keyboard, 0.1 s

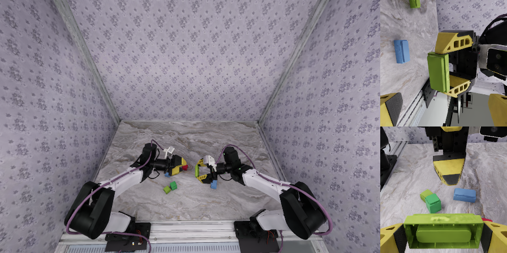R 61 719 353, -94 34 3, 2 -1 100, 63. L -19 696 365, 97 22 3, 22 -97 -7, 79. Camera 875, 2 73 68, 100 -3 0

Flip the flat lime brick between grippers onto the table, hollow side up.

R> d2 f5 s6 l4 x11 L> a5 f3 w5 i1 j4
